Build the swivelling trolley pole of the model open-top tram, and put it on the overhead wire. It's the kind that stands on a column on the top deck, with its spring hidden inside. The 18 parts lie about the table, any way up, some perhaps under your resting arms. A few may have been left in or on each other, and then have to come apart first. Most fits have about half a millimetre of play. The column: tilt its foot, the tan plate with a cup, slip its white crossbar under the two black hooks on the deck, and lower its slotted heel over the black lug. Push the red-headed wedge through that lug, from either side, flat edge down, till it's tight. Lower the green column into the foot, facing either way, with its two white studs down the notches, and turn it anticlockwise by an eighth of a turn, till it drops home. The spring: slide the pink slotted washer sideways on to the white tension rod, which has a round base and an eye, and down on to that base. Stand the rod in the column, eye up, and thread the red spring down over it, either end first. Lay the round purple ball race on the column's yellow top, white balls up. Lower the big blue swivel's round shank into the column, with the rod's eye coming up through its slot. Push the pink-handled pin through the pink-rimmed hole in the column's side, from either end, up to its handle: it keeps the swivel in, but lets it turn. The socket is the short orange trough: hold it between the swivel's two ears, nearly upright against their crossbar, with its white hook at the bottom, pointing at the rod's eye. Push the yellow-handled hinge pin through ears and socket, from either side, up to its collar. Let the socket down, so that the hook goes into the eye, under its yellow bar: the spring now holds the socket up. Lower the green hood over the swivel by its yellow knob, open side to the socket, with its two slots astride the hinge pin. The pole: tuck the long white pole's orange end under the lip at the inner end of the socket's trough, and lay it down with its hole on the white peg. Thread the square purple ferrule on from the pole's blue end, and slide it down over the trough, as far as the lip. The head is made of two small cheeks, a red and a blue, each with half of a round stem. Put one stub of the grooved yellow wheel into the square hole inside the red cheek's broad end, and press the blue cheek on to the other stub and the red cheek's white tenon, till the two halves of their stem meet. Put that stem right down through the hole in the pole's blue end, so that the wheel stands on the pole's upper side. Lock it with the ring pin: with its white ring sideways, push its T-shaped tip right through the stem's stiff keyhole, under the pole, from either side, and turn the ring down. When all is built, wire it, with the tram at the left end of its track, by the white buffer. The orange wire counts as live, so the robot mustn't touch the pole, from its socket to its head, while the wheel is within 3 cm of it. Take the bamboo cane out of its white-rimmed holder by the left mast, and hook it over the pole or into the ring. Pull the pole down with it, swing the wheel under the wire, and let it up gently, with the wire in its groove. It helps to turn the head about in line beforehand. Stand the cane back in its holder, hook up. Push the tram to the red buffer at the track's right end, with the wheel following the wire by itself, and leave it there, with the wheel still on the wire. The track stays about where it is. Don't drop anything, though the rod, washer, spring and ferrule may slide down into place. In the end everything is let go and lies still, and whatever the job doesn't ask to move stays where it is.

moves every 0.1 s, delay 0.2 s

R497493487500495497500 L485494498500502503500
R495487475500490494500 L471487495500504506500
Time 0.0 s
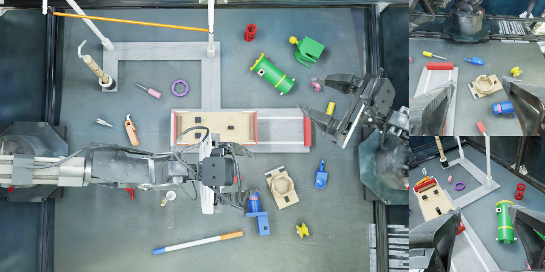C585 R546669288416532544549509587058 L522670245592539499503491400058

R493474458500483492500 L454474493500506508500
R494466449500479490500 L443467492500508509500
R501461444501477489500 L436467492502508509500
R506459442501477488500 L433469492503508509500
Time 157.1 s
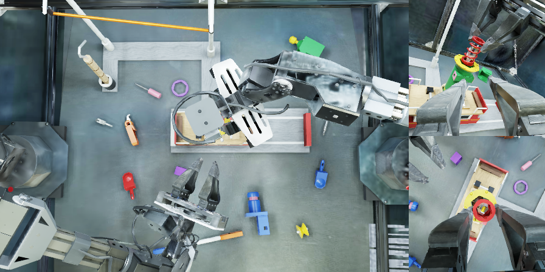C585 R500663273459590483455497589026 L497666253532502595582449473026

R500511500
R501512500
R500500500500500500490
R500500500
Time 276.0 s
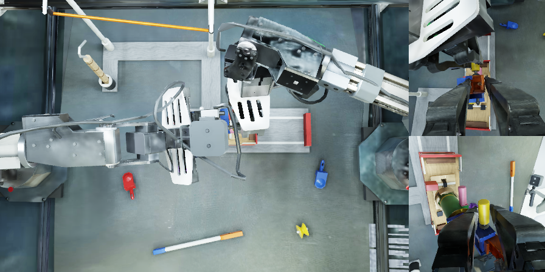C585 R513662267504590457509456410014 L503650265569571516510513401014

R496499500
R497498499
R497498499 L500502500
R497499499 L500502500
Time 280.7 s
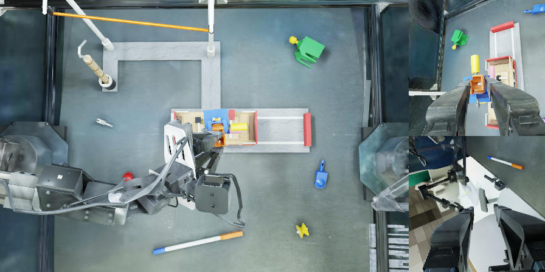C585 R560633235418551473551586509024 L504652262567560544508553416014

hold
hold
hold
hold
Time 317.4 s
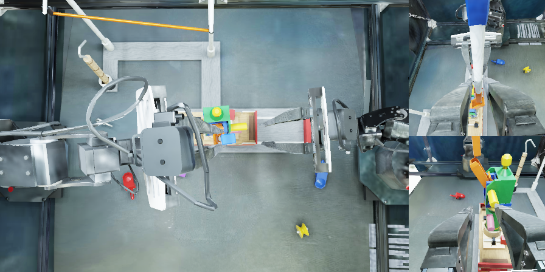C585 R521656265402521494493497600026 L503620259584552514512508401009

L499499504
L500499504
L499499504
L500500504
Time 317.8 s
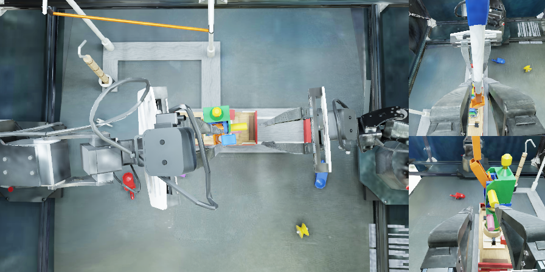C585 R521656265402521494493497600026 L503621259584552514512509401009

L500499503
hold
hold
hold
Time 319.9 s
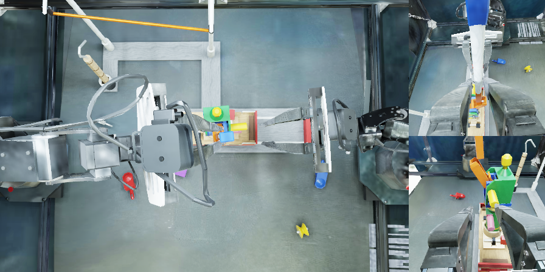C585 R521656265402521494493497600026 L502620260585552514510509401009

L500504502
L500506501
L500506501
L500505501
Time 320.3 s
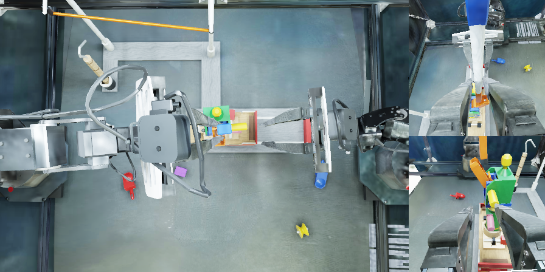C585 R521656265402521494493497600026 L502621262585552512509508401009

L500502501
hold
hold
hold
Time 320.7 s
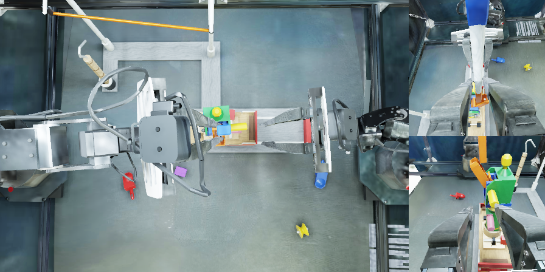C585 R521656265402521494493497600026 L502622262585552512509508401009

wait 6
L500501500
L500503500
L500505500
L500506500
L500506500
L500506500
L500506501
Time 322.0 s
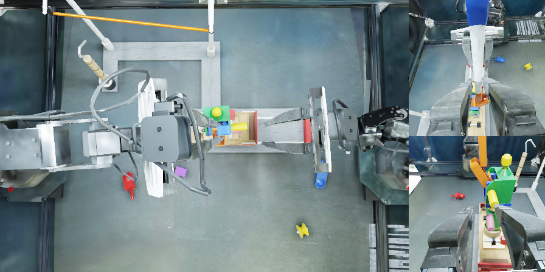C585 R521656265402521494493497600026 L502624262585552511509508401009

L500506501
L500506501
L500506501
L500505501
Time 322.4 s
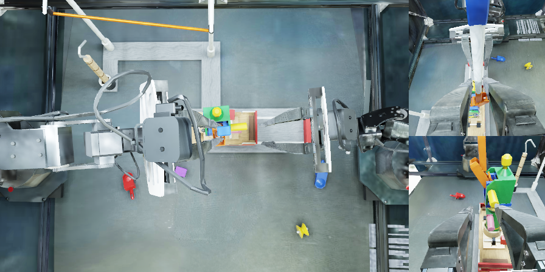C585 R521656265402521494493497600026 L502626262585552511509508401009

L499505501
L499505501
L500504501
hold
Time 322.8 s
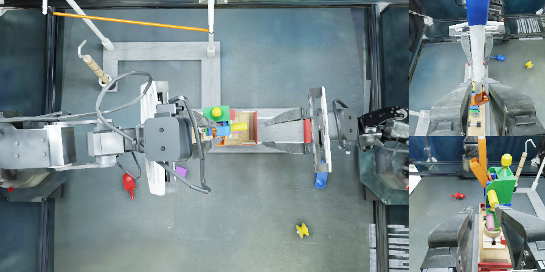C585 R521656265402521494493497600026 L502628262585552511509508401009

hold
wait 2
L500502500500498500491
L500503500500496500491
L500503497503498500491
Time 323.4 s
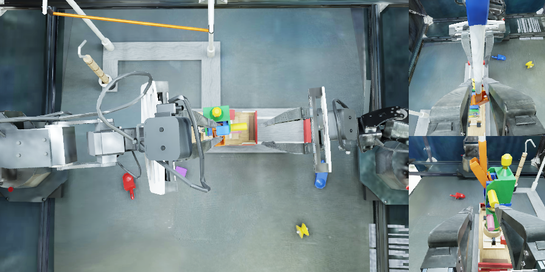C585 R521656265402521494493497600026 L502629262585552512509507401009

L501504493505500501491
L501504492507501501491
L501505492508501501491
L501506491509501501491
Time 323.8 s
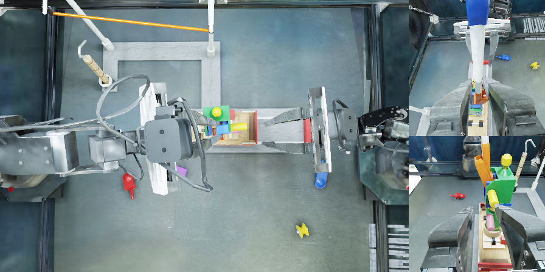C585 R521656265402521494493497600026 L502629263584551517513510401009

L501506491509501501491
L501506492508501501491
L501505492508501501491
L502507492508500502491
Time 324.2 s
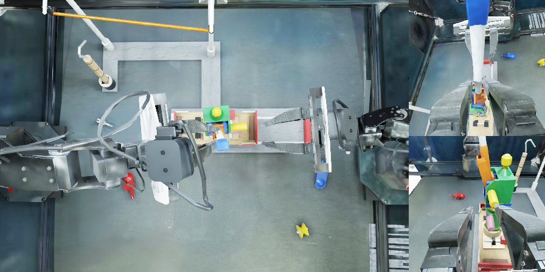C585 R521656265402521494493497600026 L502630261584550521513520403009

L502506491509500502491
L502507491510501502491
L501507491510501502491
L501506491510500502491
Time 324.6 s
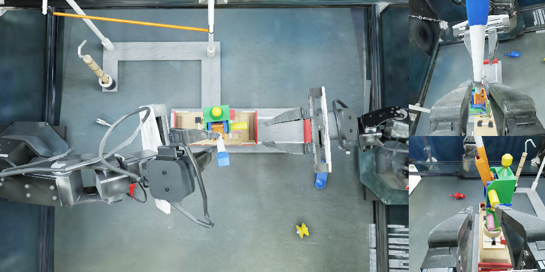C585 R521656265402521494493497600026 L502631259584548526513528405009

L502506492510500502491
L502507492510500502491
L501507492510500502491
L501506492510500502491
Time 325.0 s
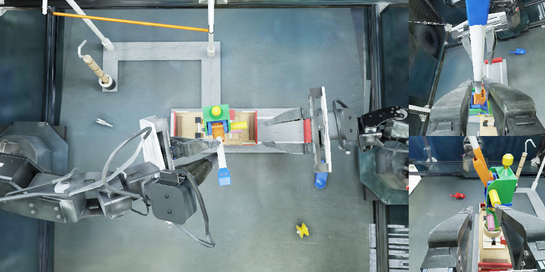C585 R521656265402521494493497600026 L502632256584546530512538408009

L501507492510500502491
L502507493510500502491
L502506494510500502491
L502506494509500502491
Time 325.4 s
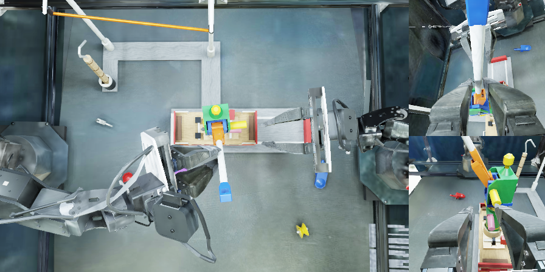C585 R521656265402521494493497600026 L502633254583543534512547413009

L501504496506499501491
L500503498504499501491
L500502499
L501503500
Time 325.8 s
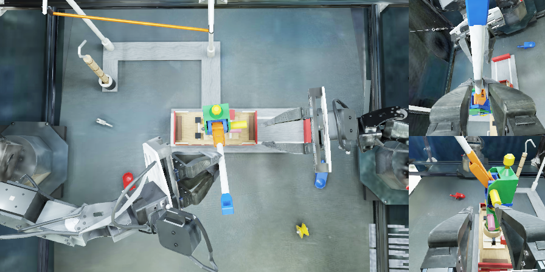C585 R521656265402521494493497600026 L503634252583542538511554416009

L501502500
L501502500
hold
hold
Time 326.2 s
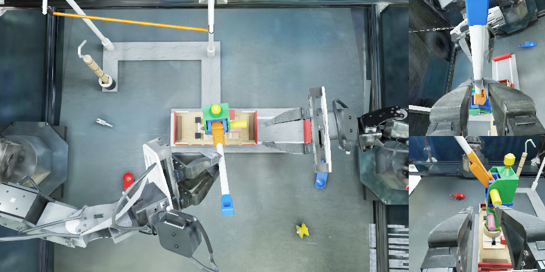C585 R521656265402521494493497600026 L503635252583541538511555417009

hold
hold
hold
hold
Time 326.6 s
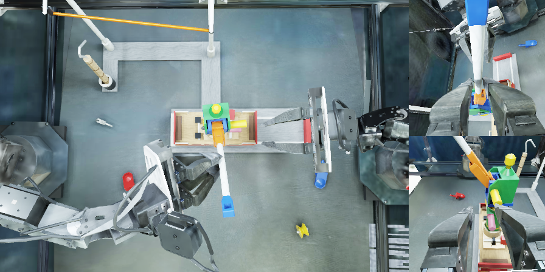C585 R521656265402521494493497600026 L503635251583541538511556418009

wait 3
L500502498502500500491
L500503496505500501491
L500503495505500501491
L500503497
hold
hold
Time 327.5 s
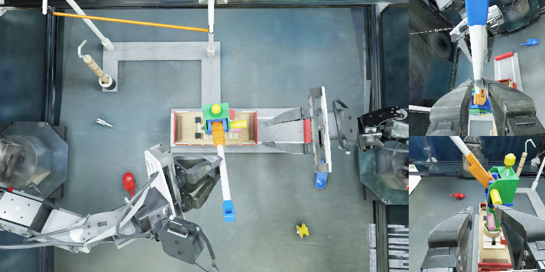C585 R521656265402521494493497600026 L503636250582540540511559420009

hold
hold
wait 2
L499500500500501500514
hold
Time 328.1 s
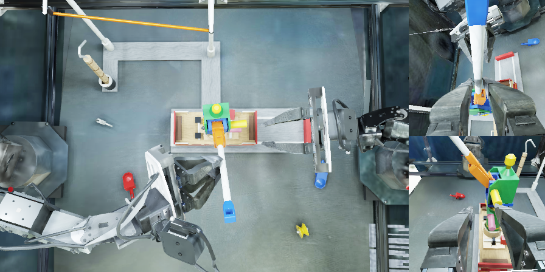C585 R521656265402521494493497600026 L503636250582540541511559420009

hold
L499498500500500500491
L500497500500500500490
L500498500500500500494
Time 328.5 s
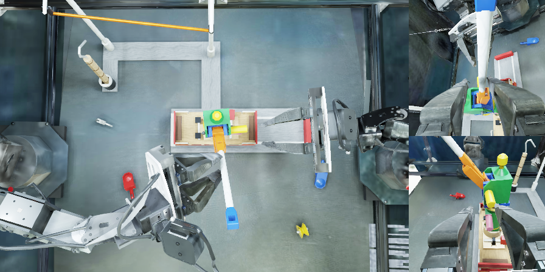C585 R521656265402521494493497600026 L503636250582540540510559420020

L500497500
L500497500
L500497500
L500497500500500499512
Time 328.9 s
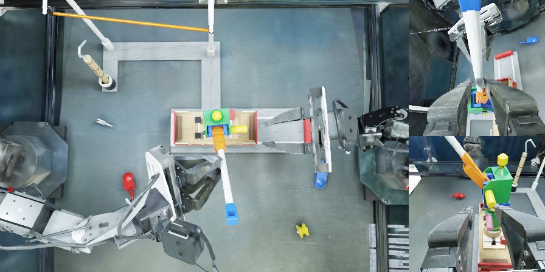C585 R521656265402521494493497600026 L503637250582541540510560420013

L500497500500500499512
L500497500500500499507
hold
hold
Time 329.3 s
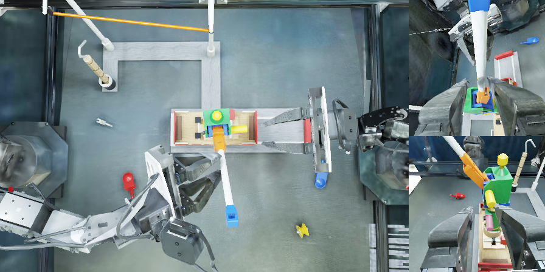C585 R521656265402521494493497600026 L503636250582540540510560420023

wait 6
L501501498497501501500
L501503496495502501500
L501502497496502501476
L500501500499501501476
L500500501500500501488
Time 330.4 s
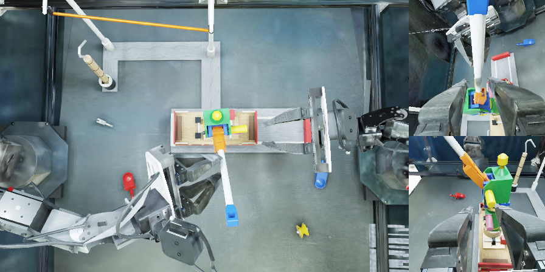C585 R521656265402521494493497600026 L503636249583542538509557418018

L500500501500500500491
L500501501500500500491
L500501501501500500491
hold
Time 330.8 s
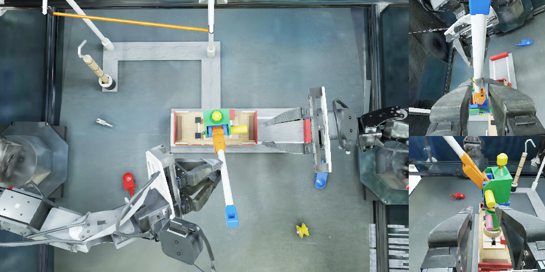C585 R521656265402521494493497600026 L503636249583542537508556417009

hold
hold
hold
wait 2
L500502501
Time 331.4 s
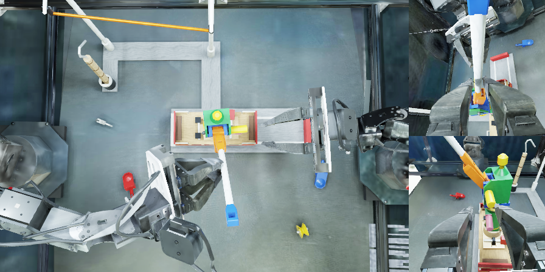C585 R521656265402521494493497600026 L503636249583542537509556418009

L499503501
L499503501
L499503501
L500503501500500501491
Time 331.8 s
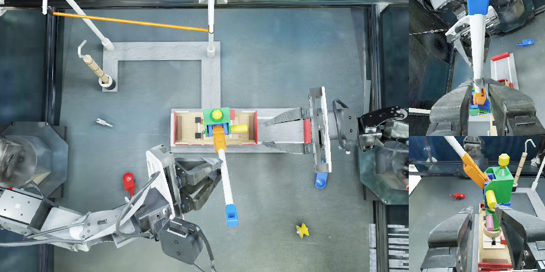C585 R521656265402521494493497600026 L503636250583542537508557418009

L500504500
L500504500501500501491
L500505500502500501491
L500506499
L500505499
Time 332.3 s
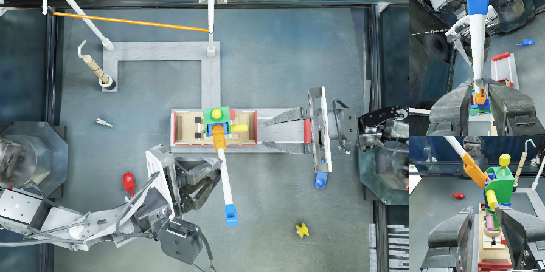C585 R521656265402521494493497600026 L503637250583541538508558419009

L500505499
L500505499
L500505499
L500505499
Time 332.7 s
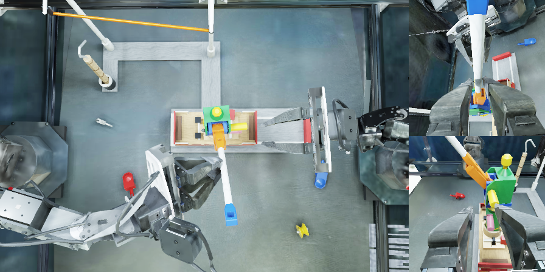C585 R521656265402521494493497600026 L503637250583541538508559419009

L500504499
L500504499
L500504499
hold
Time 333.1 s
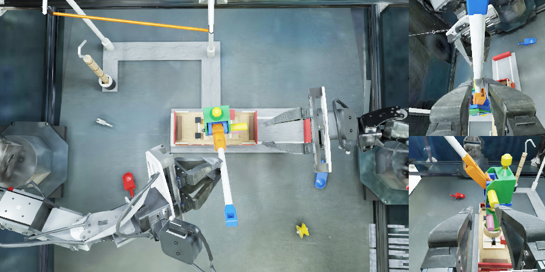C585 R521656265402521494493497600026 L503637250583541538508559420009

hold
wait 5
L500501499501500500491
L500500498503500500491
L500501497504500501491
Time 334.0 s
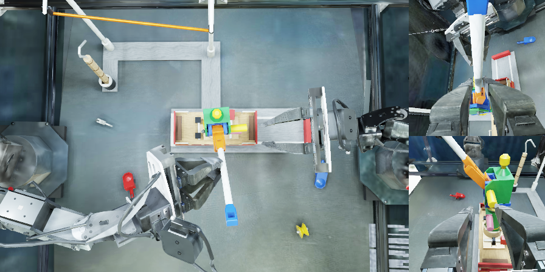C585 R521656265402521494493497600026 L503638250583541538508559420009

L500500496504500501491
L500499497503500500491
L501499498503500500491
L501500497504500500491
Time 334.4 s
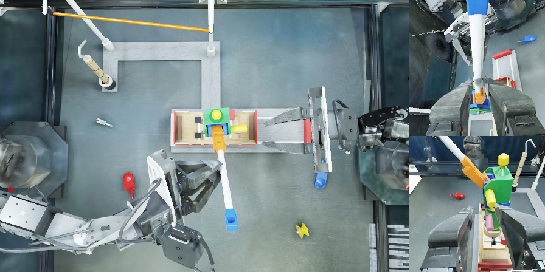C585 R521656265402521494493497600026 L503638249582541539507561421009

L500500498504500500491
L500500497504500500491
L500500498504500500491
L500501499504500500491
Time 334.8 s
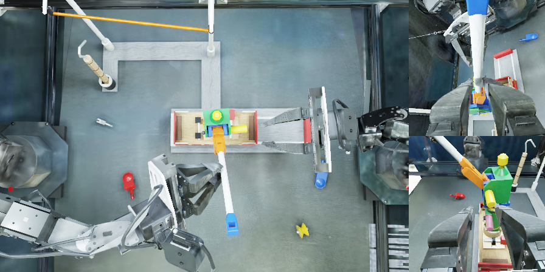C585 R521656265402521494493497600026 L503639248582540541507565424009

L500501498504500500491
L500500499503500500491
hold
hold
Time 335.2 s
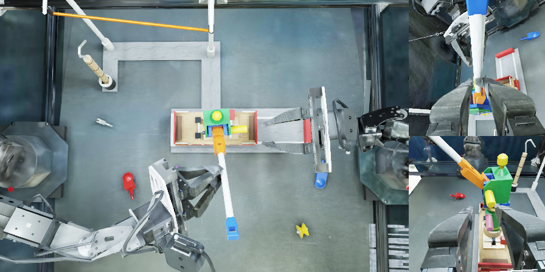C585 R521656265402521494493497600026 L503640247582538542506567426009

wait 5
L500498502499500499491
L500496504497499499491
L500496503497499499514
L499497503497499499505
L500496504
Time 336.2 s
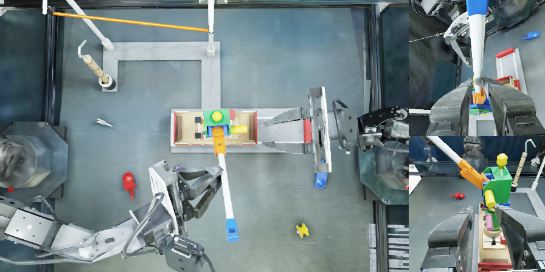C585 R521656265402521494493497600026 L503640247582538542506568427010

L500494503
L500495503
L500494501
L500495501
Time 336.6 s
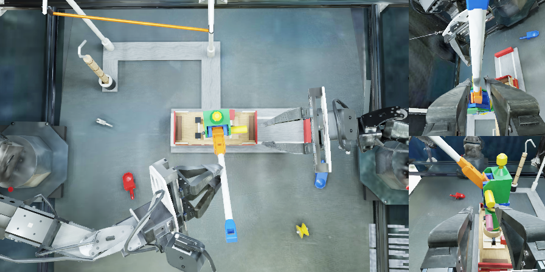C585 R521656265402521494493497600026 L503641247582539542507567426014

L500495500499500499513
L500497500500500499513
L500498500500500500507
L500498500
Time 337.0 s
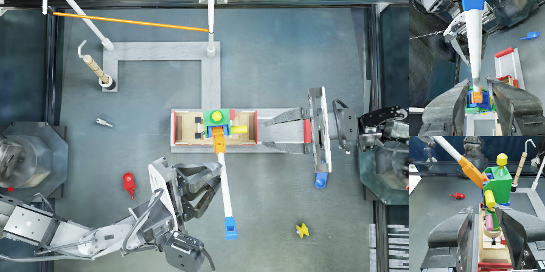C585 R521656265402521494493497600026 L503640247582539542507566425022

hold
hold
hold
hold
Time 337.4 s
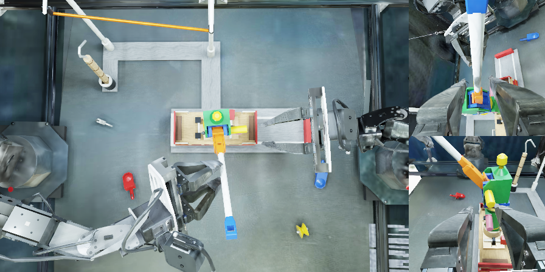C585 R521656265402521494493497600026 L503639247582539542507566425026

hold
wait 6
R506494507502507499500 L495497497
R511488514503513499500 L489495494
R521478521502520498500 L482491490499502499500
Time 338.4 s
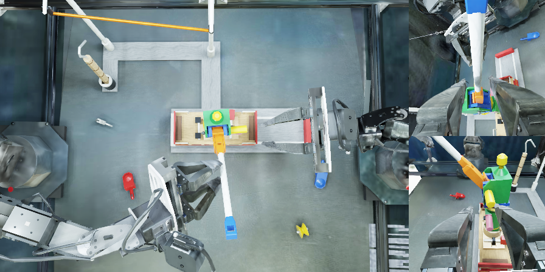C585 R521656265402521495495497600026 L503639247582539542507566425026

R529474524500524497500 L478491486498504499500
R537471526496527497500 L481518492494509500500
R541468526493527497500 L486545499490514502500
R547467522489525497500 L486567504489514505506
